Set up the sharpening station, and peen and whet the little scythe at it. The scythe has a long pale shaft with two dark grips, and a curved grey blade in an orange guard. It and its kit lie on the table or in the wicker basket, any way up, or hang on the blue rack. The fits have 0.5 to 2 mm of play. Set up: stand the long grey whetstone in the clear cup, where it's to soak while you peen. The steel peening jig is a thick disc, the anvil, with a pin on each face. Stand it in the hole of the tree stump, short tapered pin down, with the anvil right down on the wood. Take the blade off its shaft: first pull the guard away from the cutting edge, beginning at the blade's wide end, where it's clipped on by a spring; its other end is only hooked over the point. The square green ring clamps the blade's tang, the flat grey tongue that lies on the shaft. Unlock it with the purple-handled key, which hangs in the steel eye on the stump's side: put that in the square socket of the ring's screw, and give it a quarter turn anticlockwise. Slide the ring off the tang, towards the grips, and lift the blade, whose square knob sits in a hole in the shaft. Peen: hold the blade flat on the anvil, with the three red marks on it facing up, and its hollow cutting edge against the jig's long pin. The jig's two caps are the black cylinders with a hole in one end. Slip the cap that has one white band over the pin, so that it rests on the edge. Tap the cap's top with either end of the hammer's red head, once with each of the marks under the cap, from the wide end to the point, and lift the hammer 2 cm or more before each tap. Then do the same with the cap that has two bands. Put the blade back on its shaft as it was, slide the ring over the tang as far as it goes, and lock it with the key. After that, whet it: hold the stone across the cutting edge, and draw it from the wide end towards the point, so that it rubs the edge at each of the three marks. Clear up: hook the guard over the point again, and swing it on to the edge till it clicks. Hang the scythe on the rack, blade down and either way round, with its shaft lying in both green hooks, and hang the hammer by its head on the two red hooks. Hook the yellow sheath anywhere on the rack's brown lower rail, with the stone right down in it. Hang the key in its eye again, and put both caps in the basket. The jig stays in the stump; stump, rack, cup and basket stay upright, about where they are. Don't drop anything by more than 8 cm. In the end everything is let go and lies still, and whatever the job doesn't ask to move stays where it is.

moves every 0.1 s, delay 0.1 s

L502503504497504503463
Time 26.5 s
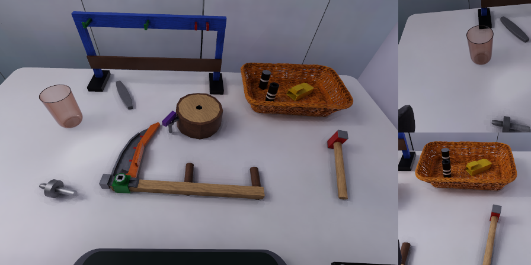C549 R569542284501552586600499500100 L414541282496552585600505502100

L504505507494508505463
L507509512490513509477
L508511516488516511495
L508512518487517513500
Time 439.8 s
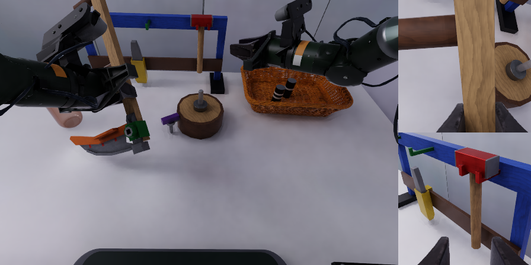C549 R522561372426525563566503575029 L466568333539562568586449498020

L489457529513481479490
L489458529513481478490
L488459530513482478490
L488461531513482478490
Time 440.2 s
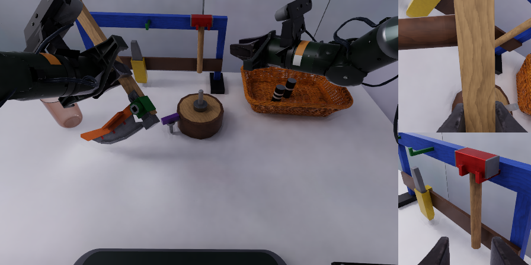C549 R522561372426525563566503575029 L464560340536550579573432510020

L489462531513483479490
L489461533513483479490
L490459535514483478490
L491459537516483478490
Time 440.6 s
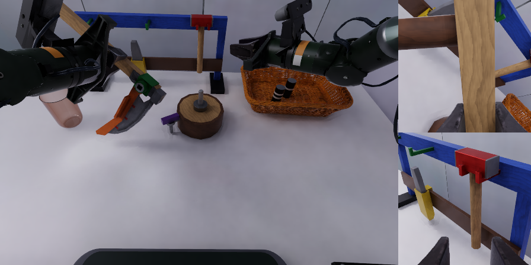C549 R522561372426525563566503575029 L462556347529540587555419519020

L491459538516483478490
L491462540517484478490
L493463542518485478490
L494466543518485480490
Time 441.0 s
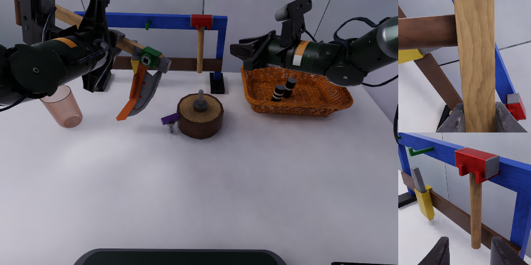C549 R522561372426525563566503575029 L460552358519527594534408519020

L495468540516487482490
L495469535515488485490
L495471524513492489490
L495472521512493491490
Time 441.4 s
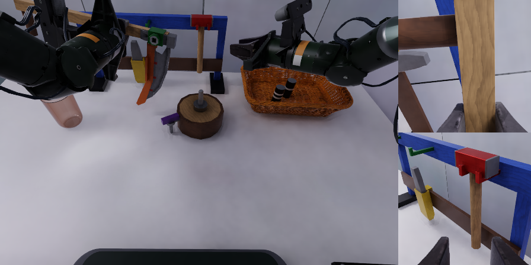C549 R522561372426525563566503575029 L461551369510517598516402515020

L494472519511493492490
L495472519511493492490
L494472517511494493490
L495472515511495494490
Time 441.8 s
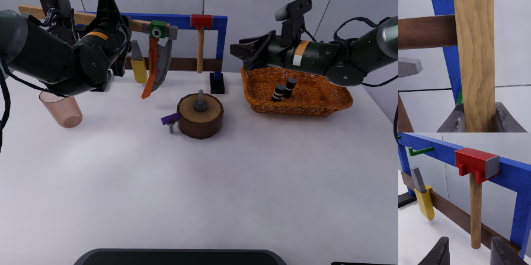C549 R522561372426525563566503575029 L461551374506514599509401513020

L495472514511495494490
L495471514511495494490
L494471514511495494490
L494471511510496496490
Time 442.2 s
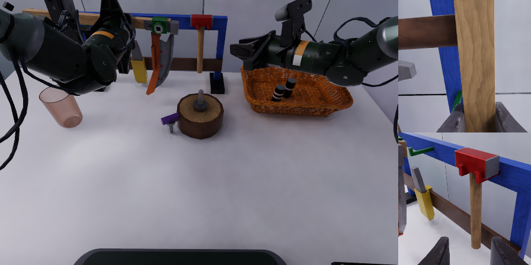C549 R522561372426525563566503575029 L461551378503511599504401511020

L495472508509497497490
L494472506509497498490
L495472505509497498490
L495472505509497498490
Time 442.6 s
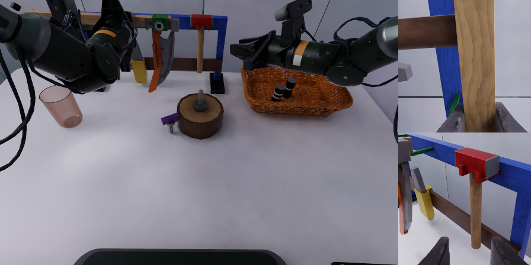C549 R522561372426525563566503575029 L461551379502510599502401510020

L494472505509498498490
L495476503507498499490
L497483502505499499490
L500488500503500500490
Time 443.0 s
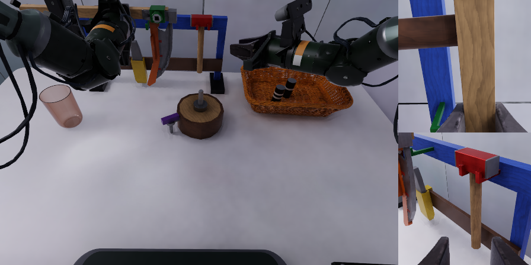C549 R522561372426525563566503575029 L459547380499505600500400505020

L500492500
L501496499
hold
hold
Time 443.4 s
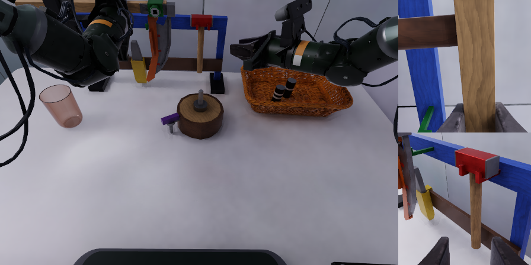C549 R522561372426525563566503575029 L459544381499503600500400503020

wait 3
L501500510
L501500521
L502500529
L501506532499501501490
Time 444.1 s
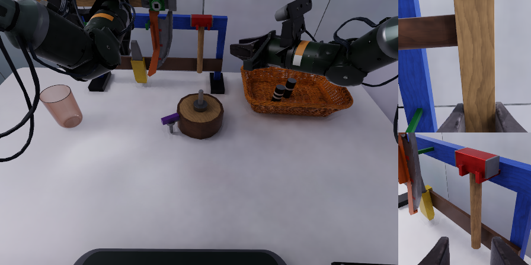C549 R522561372426525563566503575029 L460541384499501600499400501020

L501515528497501502490
L502521523497502502490
L502527515497501501490
L502529508
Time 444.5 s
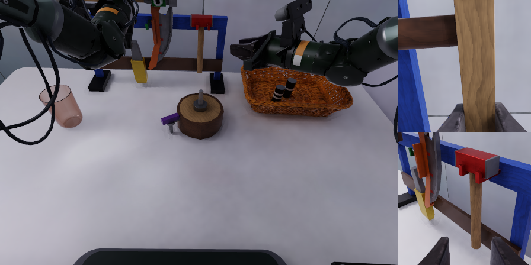C549 R522561372426525563566503575029 L459543392499501600501400501020

L502524504
L501519502
L500515501
L500515501
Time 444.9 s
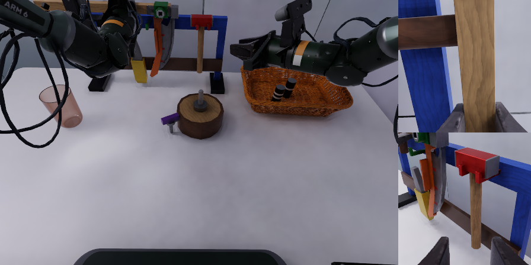C549 R522561372426525563566503575029 L460550394500503600502400503020

L499514501
L499515500
L499516500
L499517500
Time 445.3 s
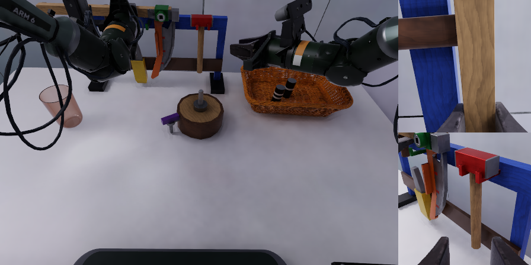C549 R522561372426525563566503575029 L460552394500502600501400502020

L499516500
L498513500
L498510499
L498509499
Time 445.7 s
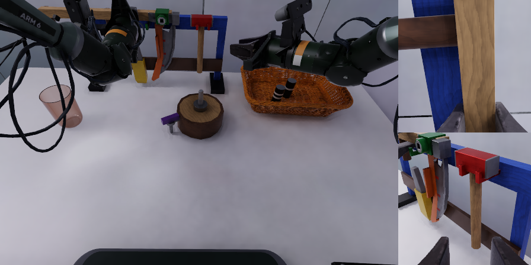C549 R522561372426525563566503575029 L460554394500502600501400502020

L498509499
L498509499
L498508500
L499506500
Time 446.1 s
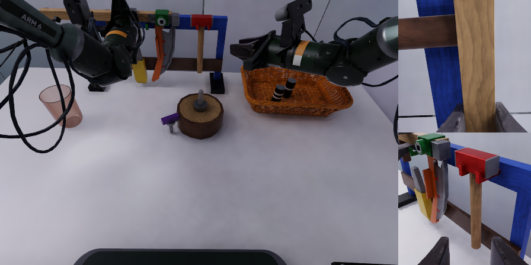C549 R522561372426525563566503575029 L460555394500502600501400502020

L500503500
hold
hold
L499501500500500500520
L499501500500500500520
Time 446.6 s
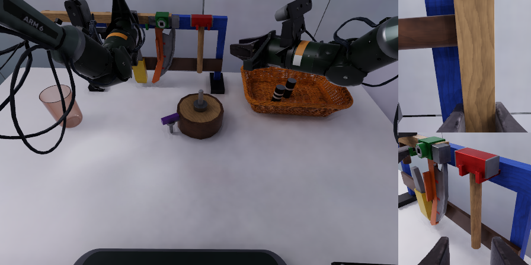C549 R522561372426525563566503575029 L460555394500503600501400503022

L500500500500500500516
L501505500
L502506500497501500500
L501506500
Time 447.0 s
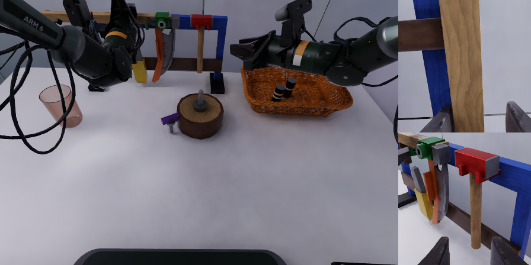C549 R522561372426525563566503575029 L460554394499500600501400500039

L501506500
L501504500
L501503500
hold
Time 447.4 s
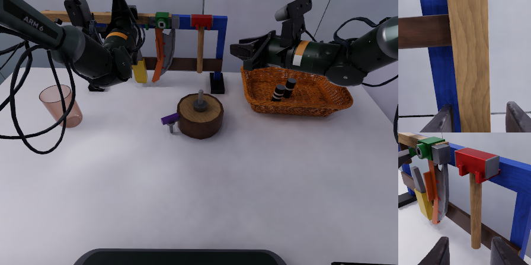C549 R522561372426525563566503575029 L460555394500502600501400502039

hold
hold
L500501490
L500501480
L499500473
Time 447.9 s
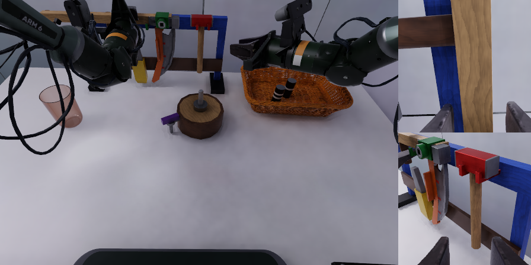C549 R522561372426525563566503575029 L460555393500503600502400503039

L501498469499500499500
L502493467496500499500
L502491468493499499500
L502491472492499500500
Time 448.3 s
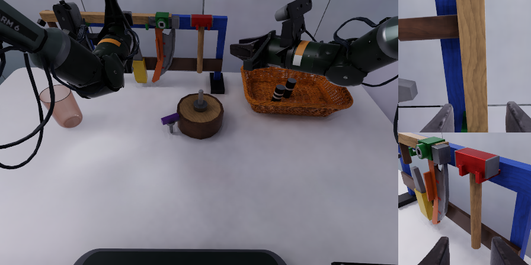C549 R522561372426525563566503575029 L459554383500506600501400506039

L502497482494500501500
L502500484494500502500
L502501485494500501500
L502500485494500501500
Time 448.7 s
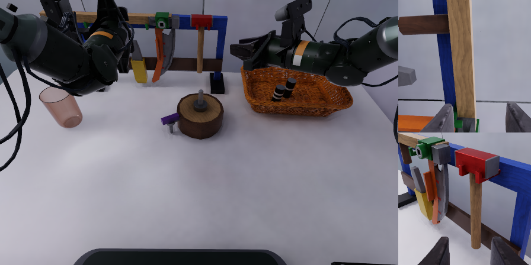C549 R522561372426525563566503575029 L459551377499511599500401511039

L502500486495501501500
L502501488496501502500
L503502488496501502500
L503502489496500502500
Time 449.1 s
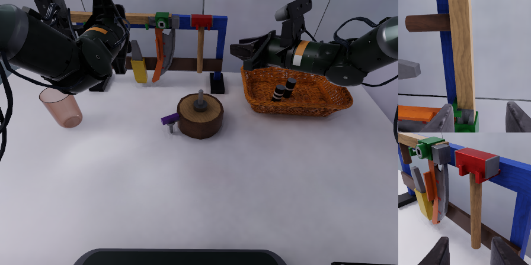C549 R522561372426525563566503575029 L459549373500516599500401516039

L503501489496500501500
L502502492497500501500
L502503494
L502504496
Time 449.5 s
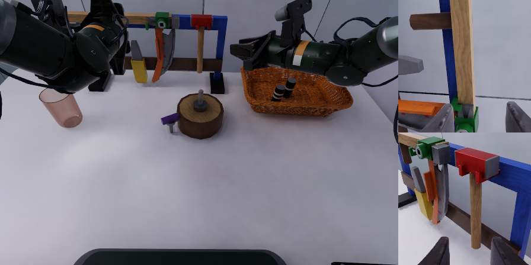C549 R522561372426525563566503575029 L459549371499518598499402518039

L503504497
L503503497
L503503497
L502503498
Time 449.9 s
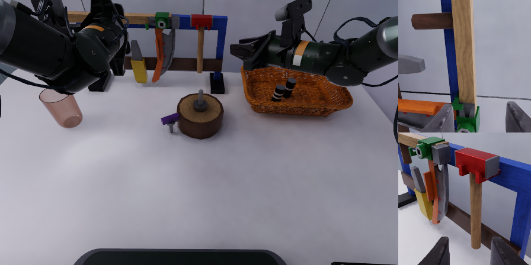C549 R522561372426525563566503575029 L459549371499518598500402518039

L501502499
hold
hold
hold
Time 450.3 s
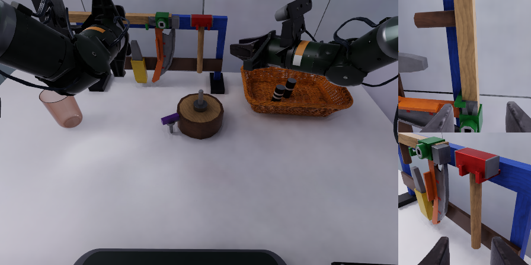C549 R522561372426525563566503575029 L460549370499519598501402519039

hold
hold
hold
hold
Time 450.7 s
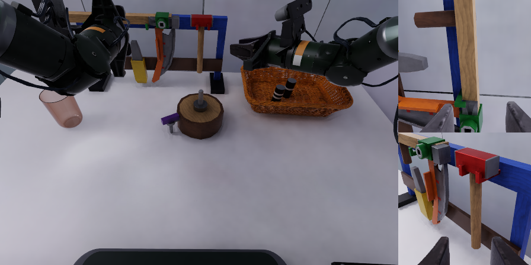C549 R522561372426525563566503575029 L460549370499519598501402519039

hold
hold
hold
hold
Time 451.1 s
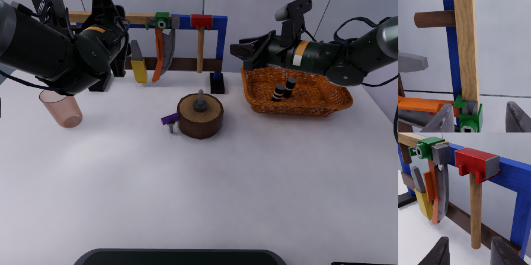C549 R522561372426525563566503575029 L460549370499519598501402519039

hold
hold
hold
hold
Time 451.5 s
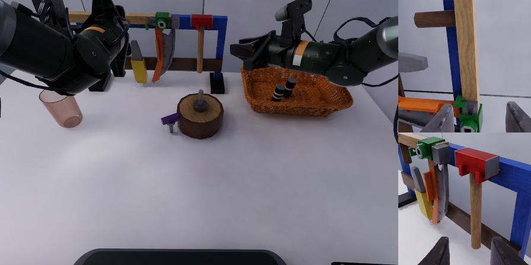C549 R522561372426525563566503575029 L460549370499519598501402519039

done
